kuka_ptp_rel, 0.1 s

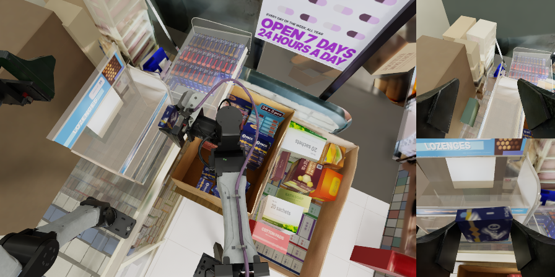R joints 28 100 78 13 -63 -5, 341 117 616, -1 100 -7, 100 0 -3, 69. L joints 17 71 125 -59 -3 0, 255 314 875, 94 33 -8, 33 -94 0, 87. Camera 159 -87 1228, 27 13 -95, 43 -90 0

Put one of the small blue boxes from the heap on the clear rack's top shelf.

R: PTP_REL {A1 0.31, A2 0.27, A3 0.67, A4 -0.83, A5 0.19, A6 -0.54}
R: GRIP(65.4)
